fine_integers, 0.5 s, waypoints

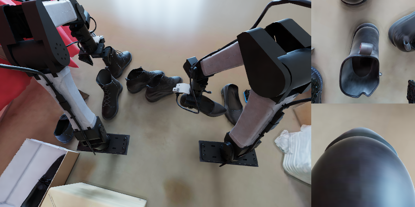R 253 -134 108, -1 -1 -100, 98 -20 0, 75. L 374 338 237, 2 -3 -100, 6 -100 3, 93. Camera -78 -1 719, 44 8 -89, 9 -100 -4
25276,-13421,10834,24295,19849,-196,7477,37360,33818,23743,31107,942,283,9338

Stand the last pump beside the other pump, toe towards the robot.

27986,-16619,12292,28339,13643,-355,3496,35009,35567,23376,29289,11154,500,9396
